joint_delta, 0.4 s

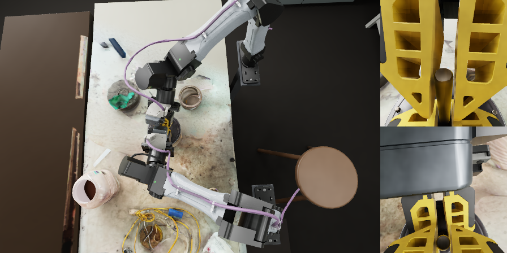R joints 28 102 74 -18 -36 -31, 363 -9 166, 21 78 -58, 96 -27 -1, 8. L joints -23 119 83 -20 66 54, 362 -8 133, -16 -93 -34, -99 16 1, 7. Camera 275 138 854, -1 -20 -98, -100 5 0

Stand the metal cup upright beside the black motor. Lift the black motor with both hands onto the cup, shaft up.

R475412577318481478492 L449426557445479413493
